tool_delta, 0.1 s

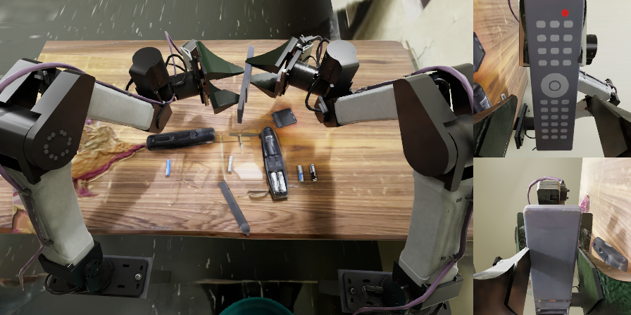R 26 442 448, -88 -1 48, -1 100 1, 51. L -9 442 403, 95 0 30, 0 -100 -1, 87. Camera 594, -2 90 44, 100 2 0

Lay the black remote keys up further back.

R496500503500500500458 L497500502500500500496
